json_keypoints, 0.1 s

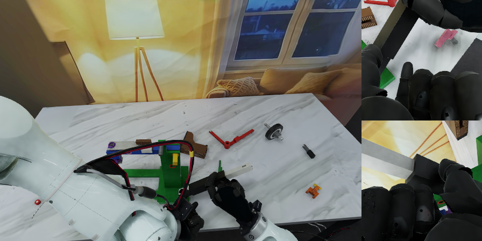R 391 -123 129, 80 40 -45, -25 -46 -85, 27, tips 14 -126 203, 25 -150 200, -1 -111 118, 8 -116 107, 22 -114 97. L 341 -43 104, 94 -30 -18, -31 -46 -83, 40, tips -20 131 201, -8 170 194, -10 125 107, -2 127 93, 8 125 80. Camera 77 -4 704, 72 -1 -70, -4 -100 -2
{"right": {"points": [295.0, -171.9, 182.6, 396.5, -112.7, 148.8, 384.8, -134.2, 108.7], "thumb": [14.3, -126.0, 202.9], "index": [25.2, -149.5, 199.8], "middle": [-0.9, -111.5, 118.3], "ring": [7.6, -115.8, 107.2], "little": [22.1, -113.6, 96.5]}, "left": {"points": [228.6, -6.7, 125.7, 331.4, -57.1, 78.6, 350.3, -29.0, 128.5], "thumb": [-20.3, 130.9, 200.5], "index": [-8.1, 169.7, 194.2], "middle": [-10.5, 125.1, 107.2], "ring": [-1.6, 126.9, 92.6], "little": [8.3, 124.8, 80.4]}}

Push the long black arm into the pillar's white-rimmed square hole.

{"right": {"points": [295.0, -171.6, 182.6, 393.2, -118.5, 137.5, 388.2, -127.7, 120.4], "thumb": [13.5, -125.7, 203.2], "index": [25.0, -150.2, 200.2]}, "left": {"points": [241.9, -13.6, 117.9, 344.7, -65.9, 72.3, 364.1, -34.1, 122.7], "thumb": [-19.9, 131.2, 200.4], "index": [-7.8, 169.3, 194.0]}}
